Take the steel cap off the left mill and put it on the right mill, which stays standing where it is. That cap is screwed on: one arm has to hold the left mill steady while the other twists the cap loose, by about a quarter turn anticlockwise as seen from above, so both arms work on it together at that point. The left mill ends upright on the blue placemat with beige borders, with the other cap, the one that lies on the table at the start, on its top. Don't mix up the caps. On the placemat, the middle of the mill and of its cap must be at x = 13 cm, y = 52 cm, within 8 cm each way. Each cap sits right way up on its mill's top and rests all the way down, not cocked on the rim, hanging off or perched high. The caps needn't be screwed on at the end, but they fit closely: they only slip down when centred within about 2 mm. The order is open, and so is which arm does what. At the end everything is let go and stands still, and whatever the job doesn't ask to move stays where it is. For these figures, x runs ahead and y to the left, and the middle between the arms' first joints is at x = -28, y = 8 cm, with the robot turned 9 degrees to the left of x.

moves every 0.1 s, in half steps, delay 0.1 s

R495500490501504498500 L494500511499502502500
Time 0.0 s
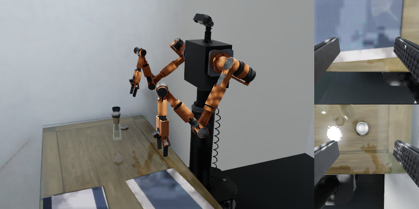C520 R453683785475596489468503595072e490672823 L506696590501600498465502594073e556669603

R492498482501508496500 L488504521501502504500
R484496467502512494500 L472506543502506511500
R479496457502516494500 L459506562503508516500
R479494452502516494500e467476463 L444508586503512520500
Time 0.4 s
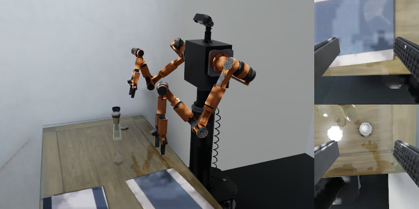C520 R451684779479597490475504597072e487670817 L501696596495600498469500595073e556670607

R479496452503516492500e468474465 L433508604503514527500
R478496454503514492500 L432508614504516529500
R478496454502516494500 L430510617504518529500
R477498451502516494500 L432512618504518529500
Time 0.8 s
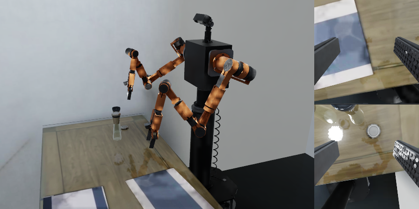C520 R447683768484599494488504599072e482666807 L486697618475597502482494598073e557675618

R477498451502514494500 L434512619504518531500
R478498454502514494500 L437514622504518531500
R478498454502514494500 L439516623504518531500
R478500454502514494500 L442516621506518532500e543524511
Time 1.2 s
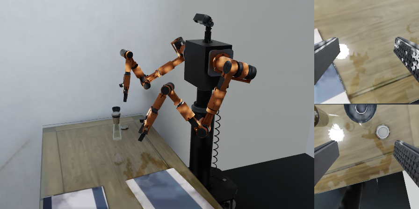C520 R442684756489599496500504600072e479662797 L471699644453588509498489599073e563681627

R478500454502514494500 L444516622505520534500e542522500
R476500453501512496500 L445516625502522535500
R477500451501512496500 L447518625505520534500
R478502454502512494500 L451520625505520534500
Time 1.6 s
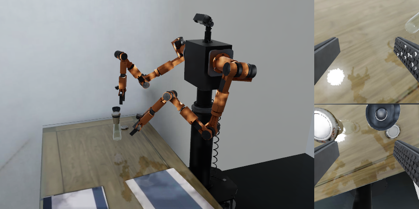C520 R437685745494600497510503599072e477657787 L458702670434573520517489598073e572686631

R476502453501512496500 L454520624504520536500e531512515
R476500453501512496500 L459520621505520534500e524510517
R476500453501512496500 L463520616503520533500
R478500456503512497500 L468518601504516529500
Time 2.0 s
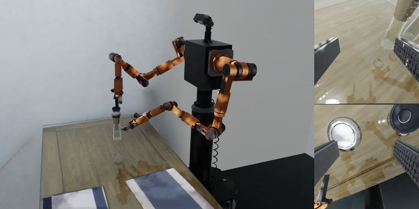C520 R433686734498600498519502598072e476652778 L448706697421553533535494593073e577688636

R479500458503510497500 L475516587505514523500
R483498471501508498500e503476463 L480512569504512518500
R487498483e506484472 L482508555503510516500
R494498494 L489504536503506510500
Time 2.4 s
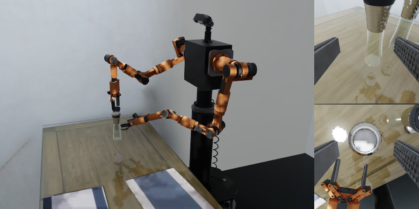C520 R430687726501600499526500597072e476646770 L442709715418538542546500589073e578688642

R497496503 L496502522502502505500
R495496507 L499502510
R495498507 Le499500496
R496498505
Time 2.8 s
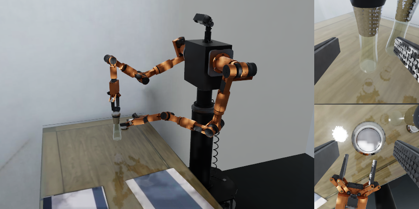C520 R430687725501600499526500597072e476645769 L441709719417534544548501588073e578688645

R496496505
R497498503
hold
hold
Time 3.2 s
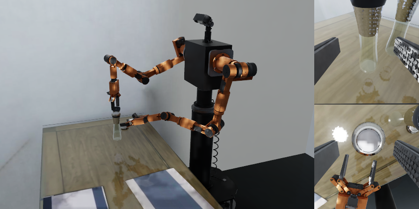C520 R429687725501600499526500597072e476645769 L441709719417534544547501588073e578688645

hold
R499508502501502498500 L492504506
R499518504 L483508511
R499524504 L465516521
R499530504 L449520529
R499526504 L449516529
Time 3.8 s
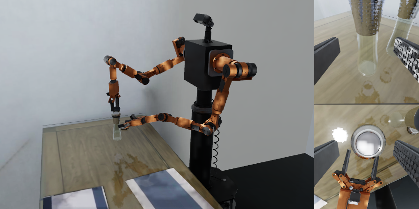C520 R428689725501600499527500596072e476646769 L436713722417535544548501588073e574686649

R501520503 L455516526e454474528
R499512502e512508491 L464512523e459476519
R499508502e510504489 L471508517
R501504498 L479504512
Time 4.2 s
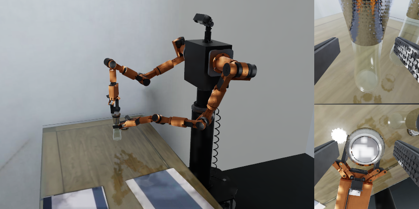C520 R428693727501600500527500596072e478648769 L427717727417535544547501588073e566681655

L489502507
L495500502
hold
hold
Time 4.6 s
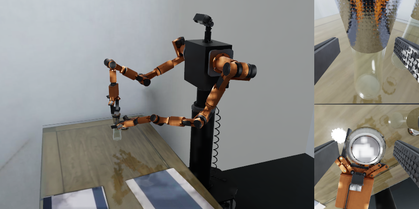C520 R428694726501600500527500596072e479649769 L424717728417534544547501588073e563679657

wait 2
R503508499 L501502503503500499482
R504514499 L503502503503500499482
R505516498 L501500503500500500460
R505518498 L500500500500500500460
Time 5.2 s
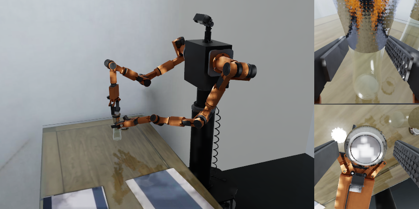C520 R429695726501600500527500596072e479650769 L425717728417534544547500588048e563679657

R503514499 L500498500500500500460
R503508499 L500498500500500500460
R501504498500498500460 L500500500500500500460e490498486
R500502500500500500460 Le491498484
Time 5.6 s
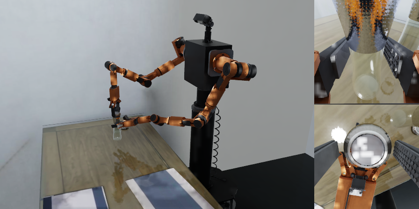C520 R429698726501600500527500596068e480651769 L425717729417534545547499588042e562679656

R500498500500500500460
R500500500500500500460
R500500500500500500460e506502494
hold
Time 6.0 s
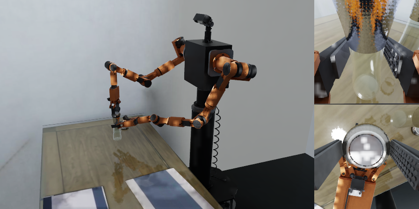C520 R429698726501600500526500596063e480651769 L425717729417534544547499588042e562679655

hold
hold
hold
R499500502500484500490
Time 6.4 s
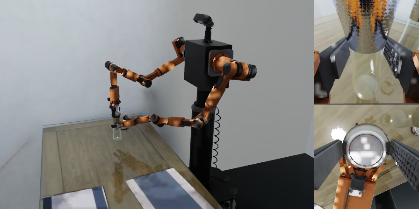C520 R429698726501600500526500596063e481651769 L425717729417534544547499588042e561679655

R499500502500470500490
R499500502499440502490
R499498502499410502490
R499498502500402500490
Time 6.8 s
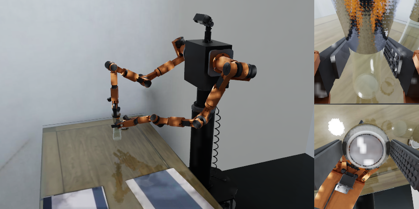C520 R429698725500600499479501598063e479651771 L425717729417534544547499588042e561679655

R499500504500402500490
R497500501500400500490
R497500501500400500490e490494511
R497500501500406500490e493496508
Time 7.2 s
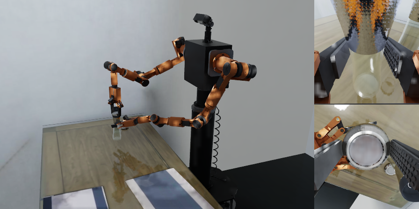C520 R430698725501600499415501553063e475650776 L425717729417534544547500588042e561679655

R498500499500408500490
R497498501499434502490
R497498501499464502490
R497490501502482501490
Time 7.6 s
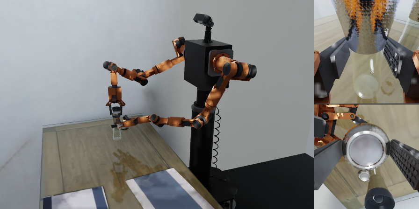C520 R430697725501600499400501507063e474649778 L425717729417534544547500588042e561679655

R497480501
R497466508e503492486
R497456514e500490487
R495472532
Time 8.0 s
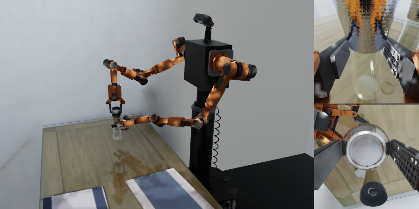C520 R429693727501600500400501502063e473648778 L425717729418534545548500588042e561679655

R493490550
R493498549
R494500540
R494500528
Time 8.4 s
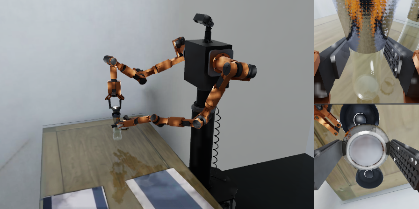C520 R427690736500600500400500502063e472649782 L425717729418534545548500588042e561679655

R496500516e509510499
R500500506e510508491
hold
hold
